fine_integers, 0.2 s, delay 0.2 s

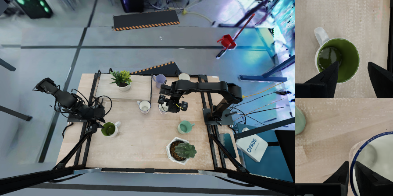R 27 -133 138, -22 9 -97, 28 96 3, 7. L -102 292 185, -29 -46 -84, -92 -10 37, 36. Camera -253 20 932, 41 0 -91, 2 -100 0
2682,-13285,13822,-4065,-28804,-922,668,-10236,29155,18459,19840,-16351,1006,3579

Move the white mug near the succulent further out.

4142,-17721,15318,-4047,-28802,-945,0,-10236,29155,18459,19850,-16354,1006,3642
